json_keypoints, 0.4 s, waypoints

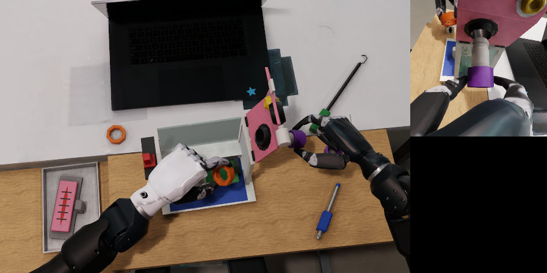R 491 -181 152, 7 91 -42, 98 2 22, 33, tips 10 90 163, 11 146 178, -5 100 117, -19 108 113, -38 117 111. L 424 -33 153, 13 -82 -56, 48 -44 76, 40, tips 10 98 159, 11 161 162, 26 112 111, 34 109 111, 57 108 108. Camera 117 6 1117, 37 -1 -93, -3 -100 0
{"right": {"points": [482.1, -290.2, 202.0, 465.2, -182.0, 146.4, 516.6, -180.9, 157.9], "thumb": [10.3, 90.3, 162.7], "index": [10.7, 145.6, 178.1], "middle": [-4.9, 100.5, 117.3], "ring": [-19.4, 108.3, 113.0], "little": [-38.3, 117.3, 110.6]}, "left": {"points": [408.4, 65.5, 220.1, 438.8, -45.9, 175.8, 410.0, -19.6, 130.4], "thumb": [9.8, 98.2, 158.9], "index": [11.0, 160.8, 162.0], "middle": [25.8, 112.2, 110.9], "ring": [34.2, 108.8, 110.7], "little": [57.4, 107.8, 107.6]}}

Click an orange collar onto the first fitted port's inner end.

{"right": {"points": [482.1, -290.2, 202.2, 481.2, -181.7, 150.1, 500.7, -181.3, 154.5], "thumb": [10.3, 90.2, 162.8], "index": [10.6, 145.2, 178.1]}, "left": {"points": [458.2, 61.0, 226.5, 465.6, -53.9, 191.4, 450.5, -49.4, 179.0], "thumb": [9.8, 98.1, 158.9]}}
